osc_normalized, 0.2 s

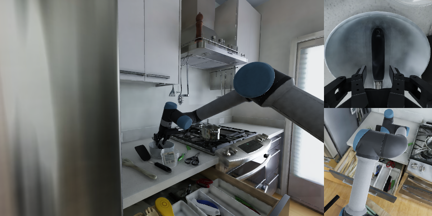R 765 430 73, 38 10 -92, -26 97 0, 43. Camera -65 718 379, 94 -34 -7, -34 -94 0

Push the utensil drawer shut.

[-0.015, -0.003, 0.074, 0.000, 0.000, 0.000, -0.03]
